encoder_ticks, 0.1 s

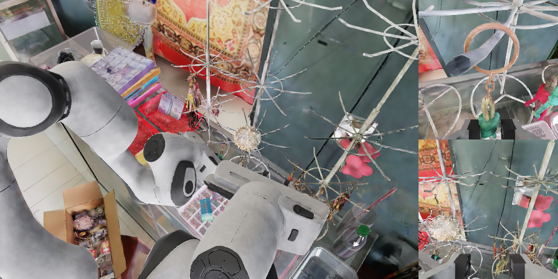R joints 144 42 -99 -138 42 177 52, 437 88 415, 83 19 -53, 23 -97 1, 34. L joints -124 -33 125 -149 -15 211 89, 539 315 156, 67 -15 -73, -22 -98 0, 17. Camera 147 -3 888, 46 42 -78, 68 -74 0
3688,2523,927,482,2524,4064,2639,34,642,1678,3466,350,1880,4445,3055,17

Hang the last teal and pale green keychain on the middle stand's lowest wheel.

3688,2523,927,482,2524,4064,2639,34,642,1677,3466,351,1880,4446,3056,13
